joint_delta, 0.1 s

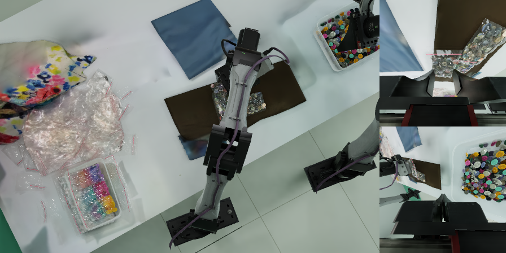R joints -32 113 99 -79 -38 -28, 331 -324 143, 29 55 -78, 2 -82 -57, 0. L joints -34 129 109 -69 0 46, 358 18 48, 1 0 -100, -99 -16 -1, 46. Camera 126 217 1365, 12 -4 -99, -36 -93 0

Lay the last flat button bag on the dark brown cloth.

R498509509470465520500 L461528565449504521456
